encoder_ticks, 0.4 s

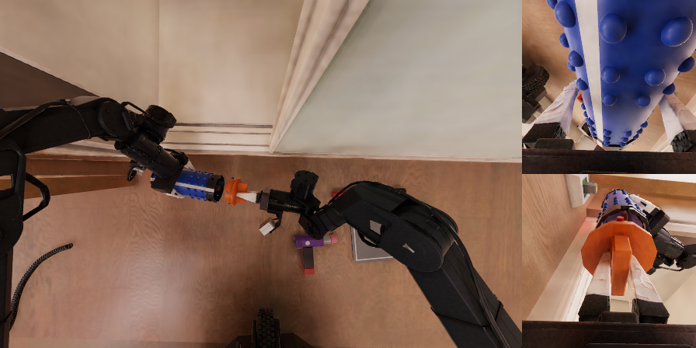R joints 31 139 -78 -70 48 -148, 284 65 140, 16 98 -12, -2 12 99, 15. L joints -9 116 -117 57 -7 -90, 320 229 137, -51 -19 -84, 86 -20 -47, 76. Camera 357 7 605, -3 0 -100, -1 -100 0
2404,3627,1162,1247,2597,369,15,1949,3370,713,2694,1966,1021,76

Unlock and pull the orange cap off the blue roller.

2401,3622,1168,1238,2609,376,0,1949,3370,713,2694,1966,1021,36
